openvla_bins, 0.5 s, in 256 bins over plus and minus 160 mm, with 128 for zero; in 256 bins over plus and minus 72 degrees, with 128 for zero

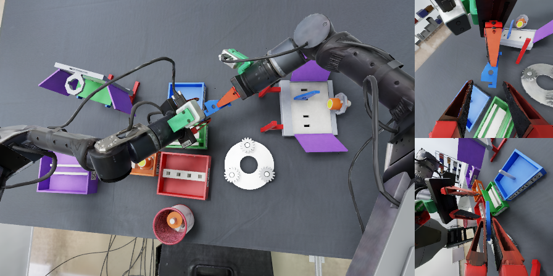R 40 -84 551, -71 42 57, 46 -33 82, 6. L -17 -64 554, 69 -45 57, 51 86 5, 48. Camera 676, -19 -13 -97

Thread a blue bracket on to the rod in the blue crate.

128 128 128 128 128 128 0 139 121 137 129 128 128 137
